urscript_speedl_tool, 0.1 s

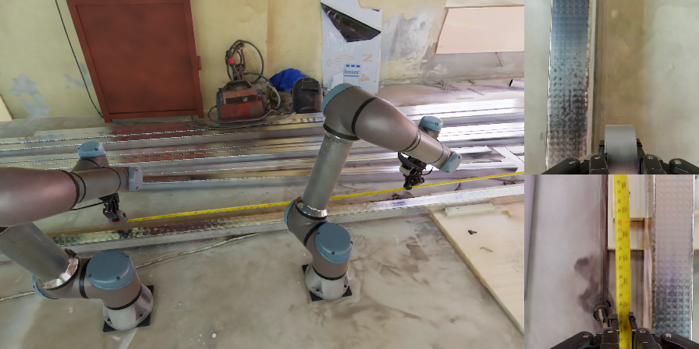R 620 902 1055, -1 100 0, 15 0 -99, 12. L -562 908 887, 0 100 0, -17 0 99, 28. Camera 1003, 0 62 78, 100 0 0

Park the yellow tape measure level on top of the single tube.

speedl(in_tool([0.000, 0.000, 0.000, 0.00, 0.00, 0.00]), a=5) # right
rq_move(255) # right
speedl(in_tool([0.000, 0.000, 0.000, 0.00, 0.00, 0.00]), a=5) # left
rq_move(254) # left
